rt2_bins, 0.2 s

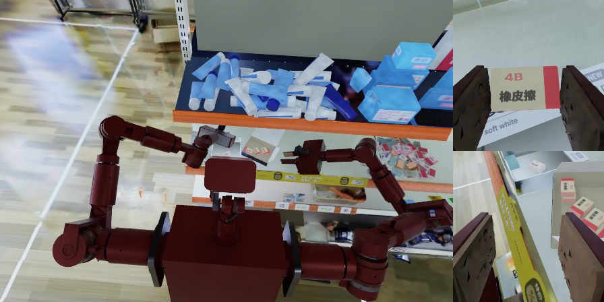R 412 -216 141, 22 82 -53, 94 -32 -10, 31. L 555 43 86, 69 -22 -69, -32 -95 -2, 33. Camera -167 -1 1029, 55 2 -83, 7 -100 2

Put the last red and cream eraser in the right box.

0 128 128 128 128 128 128 157 100 42 132 129 117 66 179
